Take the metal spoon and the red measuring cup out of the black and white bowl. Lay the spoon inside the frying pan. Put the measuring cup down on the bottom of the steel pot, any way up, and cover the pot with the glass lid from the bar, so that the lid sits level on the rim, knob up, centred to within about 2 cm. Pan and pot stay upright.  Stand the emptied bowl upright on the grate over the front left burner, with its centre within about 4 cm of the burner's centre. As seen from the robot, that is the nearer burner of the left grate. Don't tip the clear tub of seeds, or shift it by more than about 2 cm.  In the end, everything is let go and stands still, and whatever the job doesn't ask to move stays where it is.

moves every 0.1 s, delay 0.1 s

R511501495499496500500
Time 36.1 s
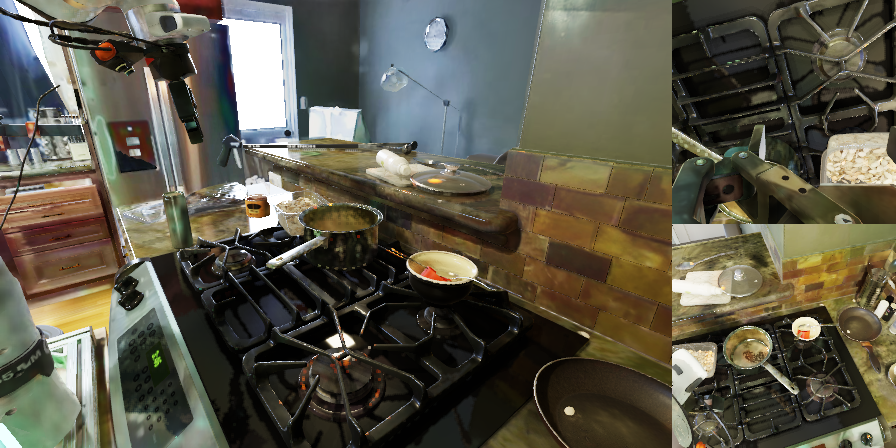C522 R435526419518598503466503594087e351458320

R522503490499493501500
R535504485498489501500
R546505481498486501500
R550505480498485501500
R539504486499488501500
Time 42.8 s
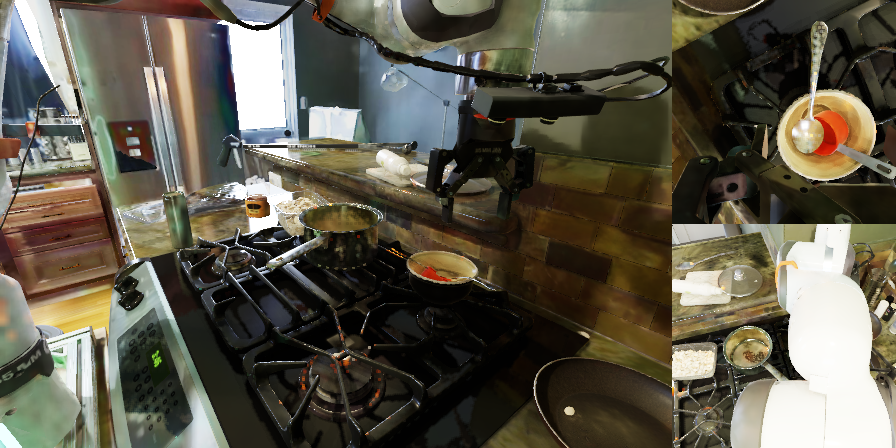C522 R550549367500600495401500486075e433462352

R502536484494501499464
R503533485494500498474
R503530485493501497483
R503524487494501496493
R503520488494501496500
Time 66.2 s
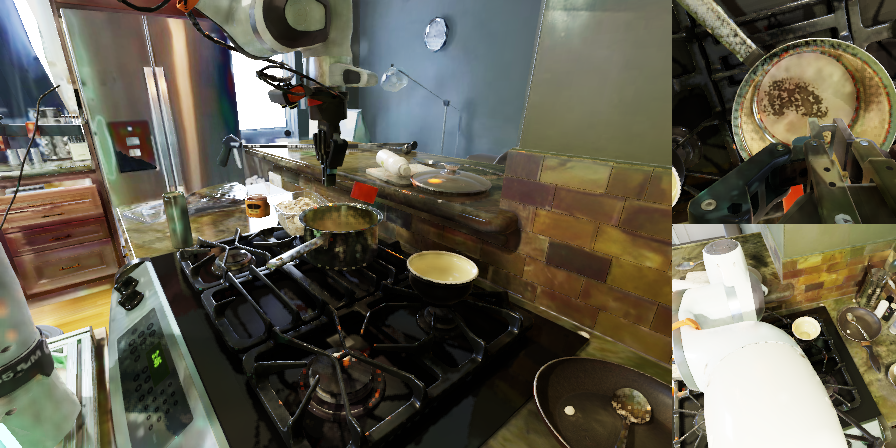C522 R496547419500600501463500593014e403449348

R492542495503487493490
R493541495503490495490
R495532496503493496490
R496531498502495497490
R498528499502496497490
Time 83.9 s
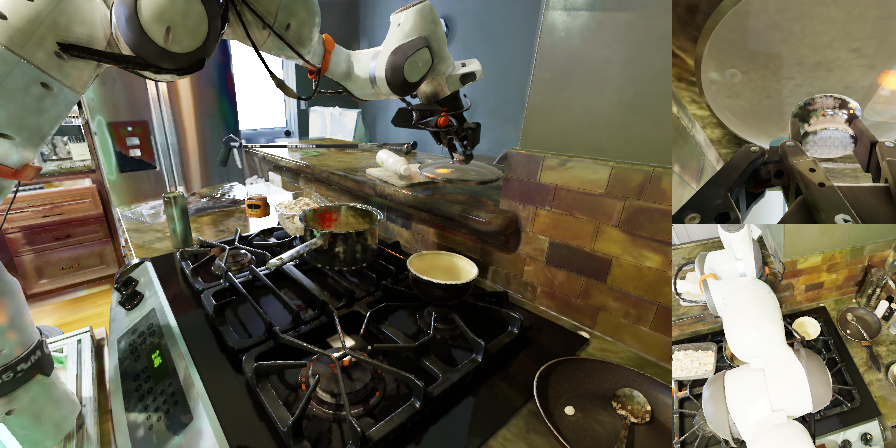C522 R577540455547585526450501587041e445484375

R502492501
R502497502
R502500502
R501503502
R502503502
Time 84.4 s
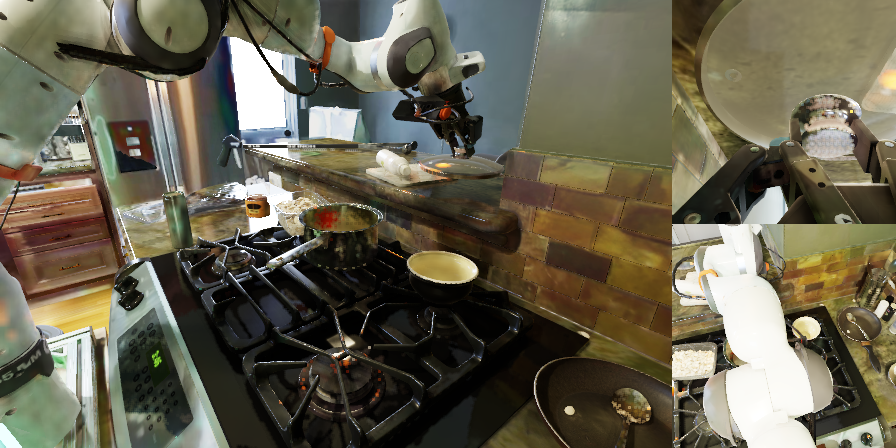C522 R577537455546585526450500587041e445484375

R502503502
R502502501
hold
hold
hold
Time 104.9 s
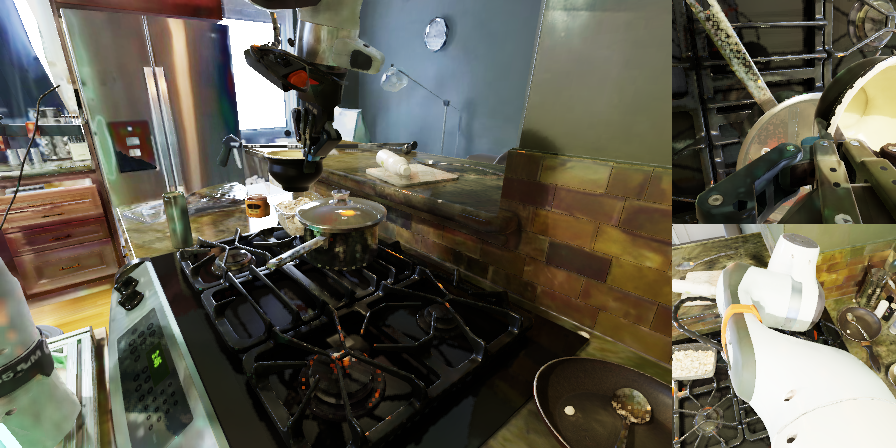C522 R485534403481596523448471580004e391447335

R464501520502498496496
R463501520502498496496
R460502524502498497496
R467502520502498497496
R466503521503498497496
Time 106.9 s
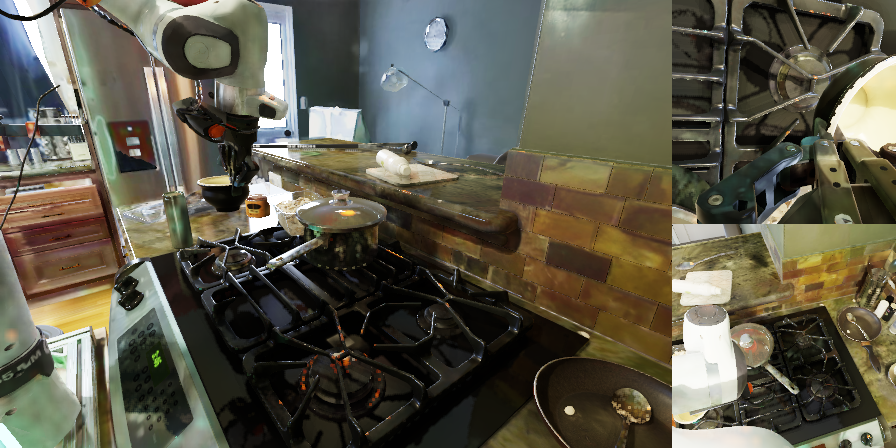C522 R446555428479596519436472571004e384447333

R499538506503497499496
R499533507504497499496
R499530506504497499496
R499527505504498499496
R499522504504498499496
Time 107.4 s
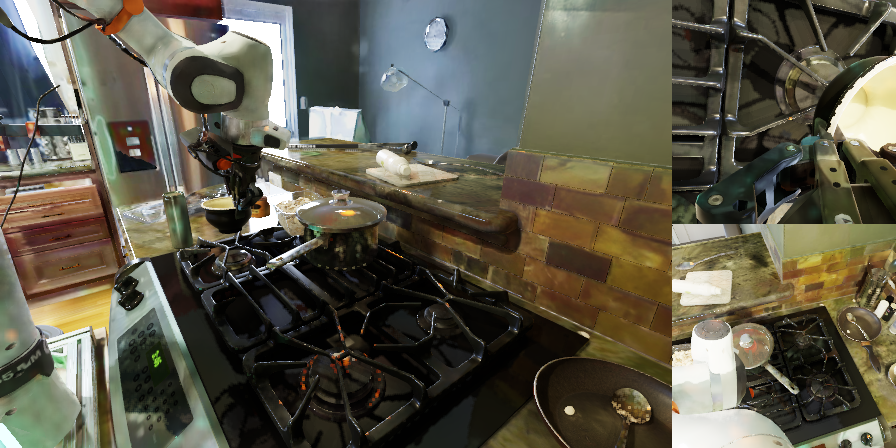C522 R446567429478596518434472570004e389447339

R499518504504499498496
R499515503504499498496
R499513503503499498496
R499513502503499498496
R499513502503499498496
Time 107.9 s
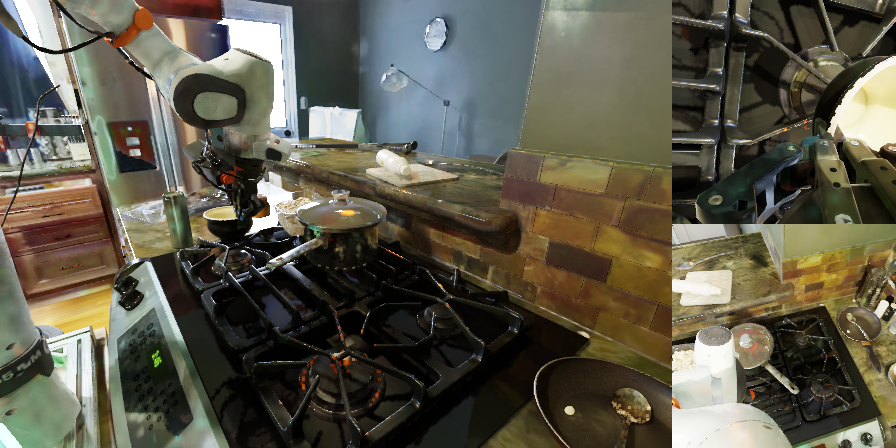C522 R446572429478596518433472569004e391447342

R499514502504499499496
R498511502504500499496
R499508501503500499496
R499505501503500498496
R499503501503499498496
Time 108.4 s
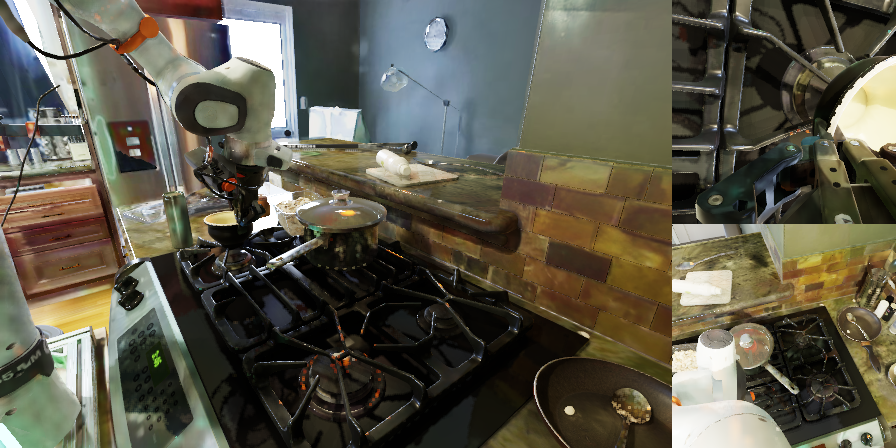C522 R446575429478596518434472569004e393447344

R499503501503499498496
R499503501503499498496
R499503501503500498496
R498501500
R498500499
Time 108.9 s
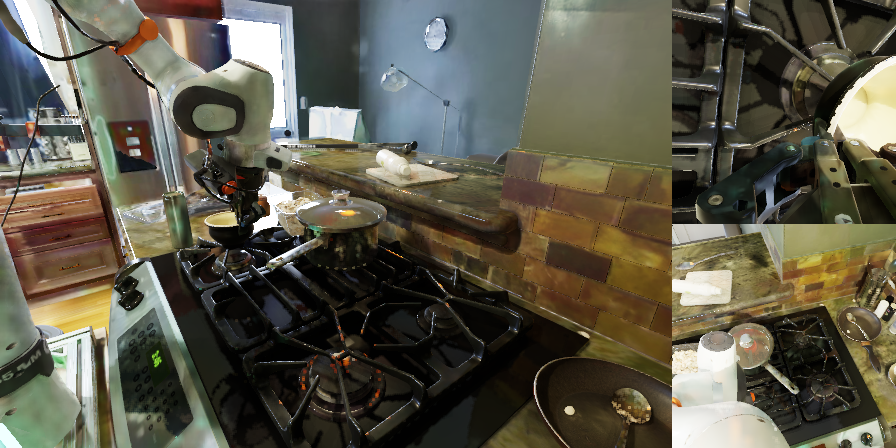C522 R446576430479596521433471568004e393447344

R498500497
R498500497
R499500498
hold
hold
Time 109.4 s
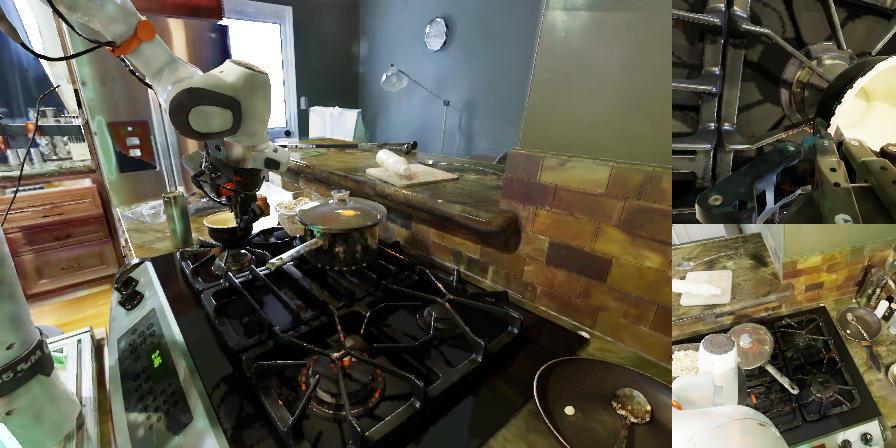C522 R446576430480596521433471568004e392447343

hold
hold
R500499500500500500540
R500499500500500500540
R500499500500500500538
R500499500500500501529
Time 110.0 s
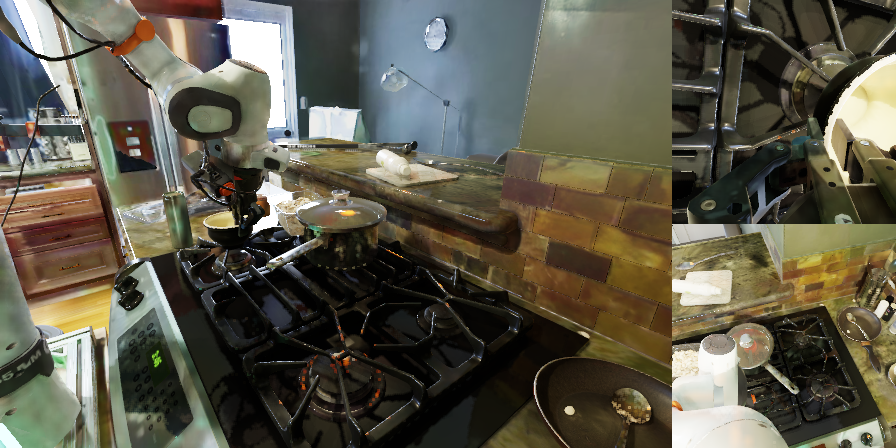C522 R446576430480596521433471568019e392447343

R500499499500500501520
R500499499500500501511
R502490498
R504482496
R507466492
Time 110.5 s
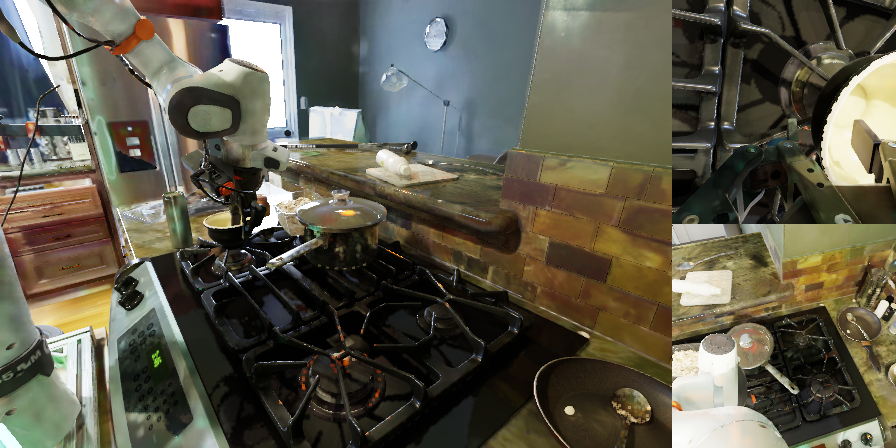C522 R446575430480596522433471568044e391447342

R510453488
R513445486
R514443484
R512453485
R510463487497501500500
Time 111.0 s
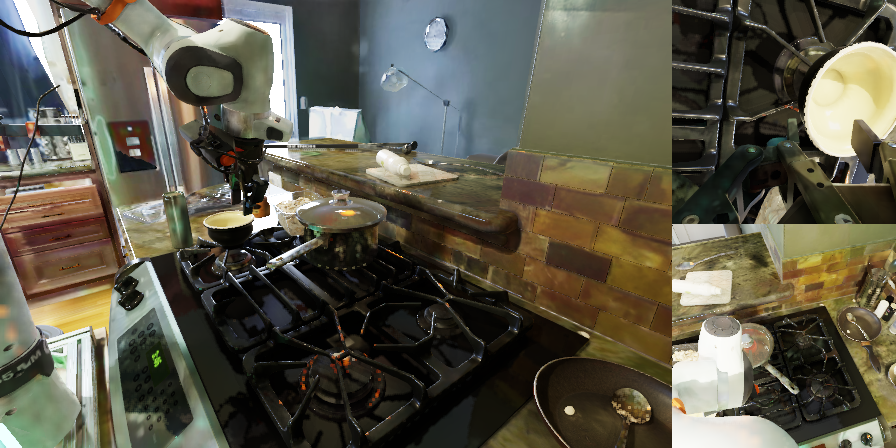C522 R449557427479595524432469566044e385447335

R507479490496501500500
R506490492496501500500
R505497494495501501500
R505500494495502501500
R506500495496502501500
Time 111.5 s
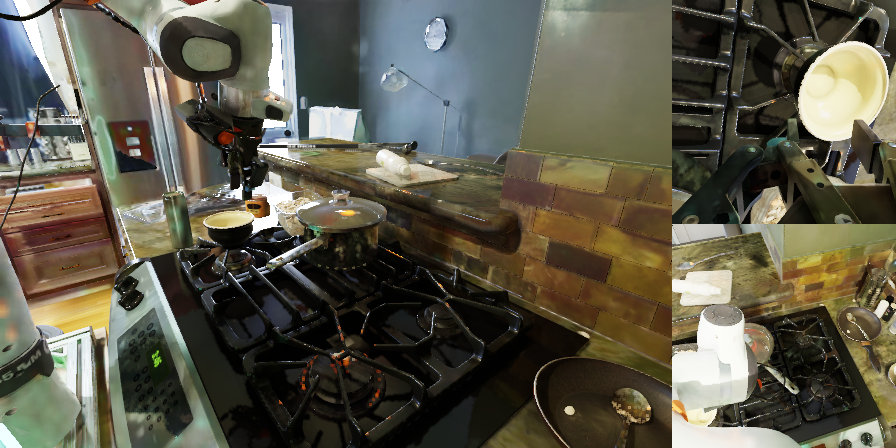C522 R449552426480595524432469566044e382448331

R506500496496502501500
R506499497497501501500
R504500499
R503501501
R501502501
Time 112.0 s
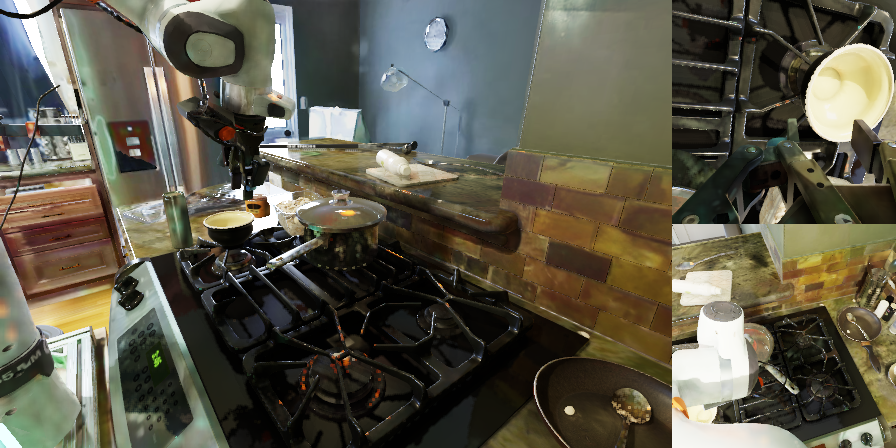C522 R451551424480596521433471568044e382448332

hold
hold
hold
hold
hold
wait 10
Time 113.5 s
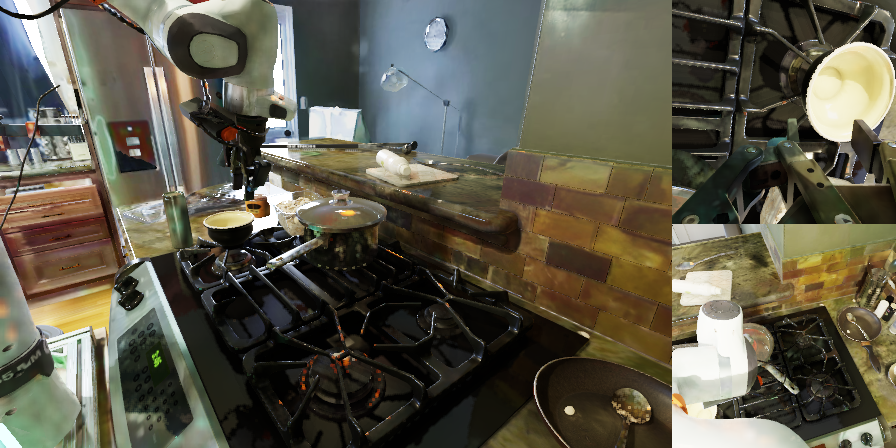C522 R451552425479596521433471568044e383447332

hold
hold
hold
hold
hold
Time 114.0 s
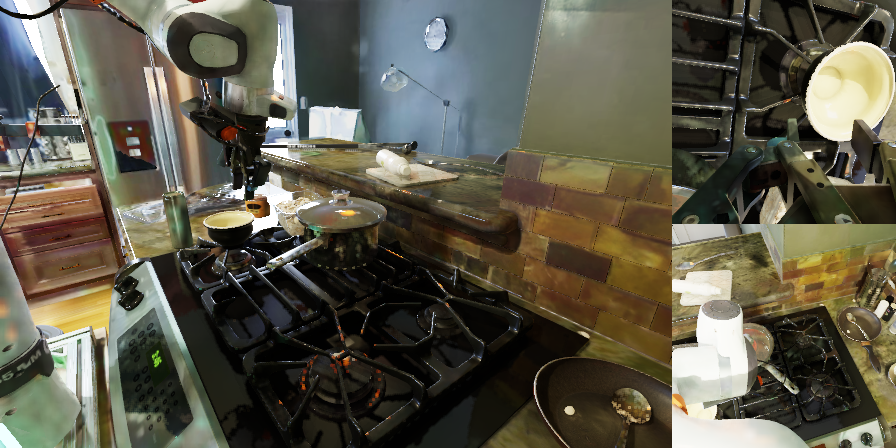C522 R451552425479596521433471568044e383447332

done
